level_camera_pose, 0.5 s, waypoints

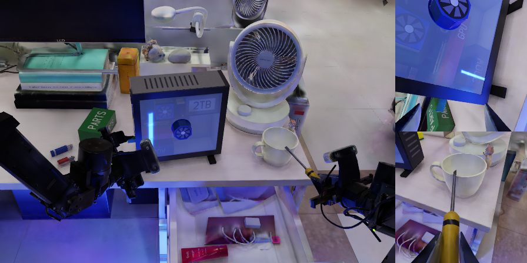R 317 612 585, -39 42 82, 90 0 43, 18. L -119 595 638, 35 29 89, 37 83 -42, 65. Camera 699, 3 64 77, 100 -5 0
R579653396461542582590500543018 L470649410535529589537583458065

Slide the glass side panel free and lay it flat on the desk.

R579653396461542582590500543000 L501641411520499598501600500066
